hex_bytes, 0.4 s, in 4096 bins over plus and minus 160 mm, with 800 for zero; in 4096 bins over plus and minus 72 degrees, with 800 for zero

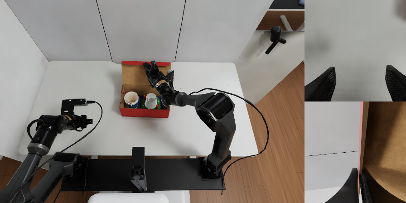R -20 707 582, -48 9 87, -1 99 -11, 2. L -318 762 312, 0 91 42, 100 -1 2, 60. Camera 933, 1 88 48, 100 -1 0

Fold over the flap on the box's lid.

80281A7FF86780A7C2FFF800800800800800800650
